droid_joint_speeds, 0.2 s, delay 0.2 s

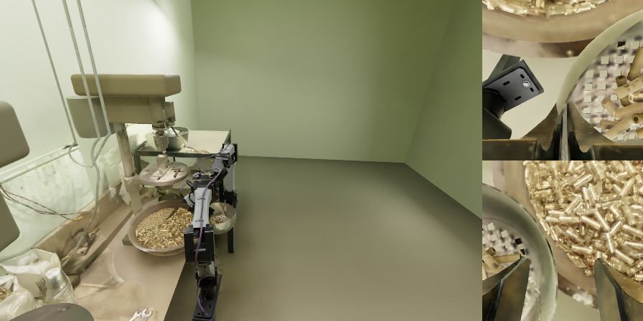R joints 89 77 81 -49 33 35, 80 18 276, 55 58 -60, 68 -73 -8, 52. L joints -79 62 77 -85 -15 -50, 50 147 241, 31 -27 -91, -47 -88 10, 4. Camera -208 964 926, 10 -91 -39, -99 -10 0

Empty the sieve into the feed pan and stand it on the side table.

[0.01, 0.00, -0.20, 0.19, 0.01, 0.01, 0.86, 0.00, 0.00, 0.00, 0.00, 0.00, 0.00, 1.00]
